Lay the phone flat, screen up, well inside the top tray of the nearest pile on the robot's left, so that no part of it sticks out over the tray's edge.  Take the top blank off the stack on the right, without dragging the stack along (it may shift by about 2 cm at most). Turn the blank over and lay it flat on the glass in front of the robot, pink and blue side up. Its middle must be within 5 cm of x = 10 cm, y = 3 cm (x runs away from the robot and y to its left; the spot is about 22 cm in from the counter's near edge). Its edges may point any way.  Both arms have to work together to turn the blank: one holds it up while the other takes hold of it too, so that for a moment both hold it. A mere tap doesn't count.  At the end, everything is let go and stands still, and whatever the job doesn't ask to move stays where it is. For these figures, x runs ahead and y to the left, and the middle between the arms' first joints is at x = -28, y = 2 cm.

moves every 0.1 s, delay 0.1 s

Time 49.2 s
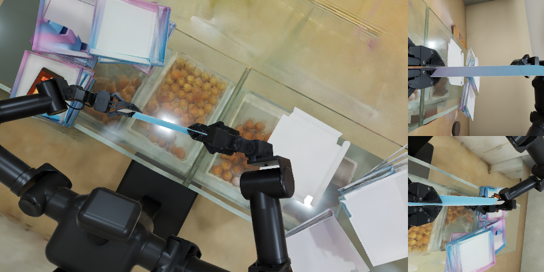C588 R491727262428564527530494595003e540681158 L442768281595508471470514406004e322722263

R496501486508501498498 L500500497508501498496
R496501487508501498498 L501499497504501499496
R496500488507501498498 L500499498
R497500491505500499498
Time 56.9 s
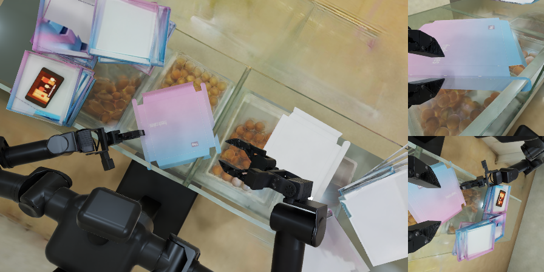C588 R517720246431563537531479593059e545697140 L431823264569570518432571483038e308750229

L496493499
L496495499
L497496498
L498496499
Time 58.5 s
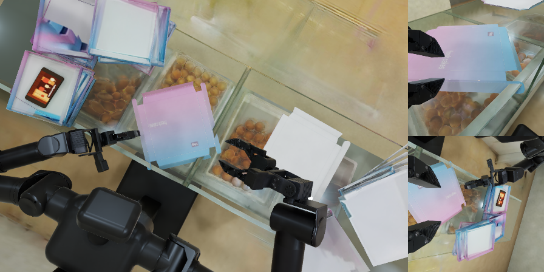C588 R517720246431563537531479593059e545697140 L428815263569570518432571483038e306746224

hold
hold
hold
hold
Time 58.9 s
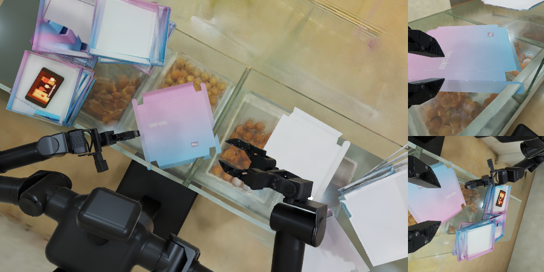C588 R517720246431563537531479593059e545697140 L428815263569570518432571483038e306746223

hold
hold
hold
hold
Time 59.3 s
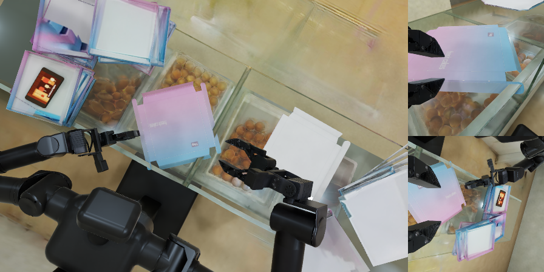C588 R517720246431563537531479593059e545697140 L428815263569570518432571483038e306746223

hold
hold
hold
hold
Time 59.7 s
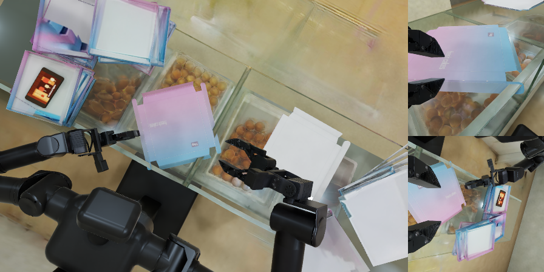C588 R517720246431563537531479593059e545697140 L428815263569570518432571483038e306746223

hold
hold
hold
hold
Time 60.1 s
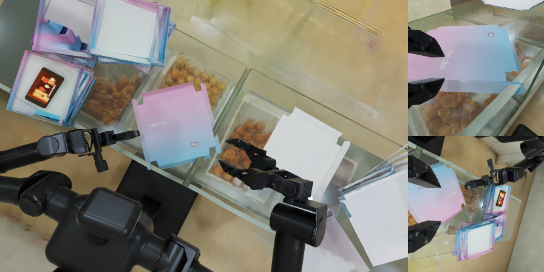C588 R517720246431563537531479593059e545697140 L428815263569570518432571483038e306746223

done
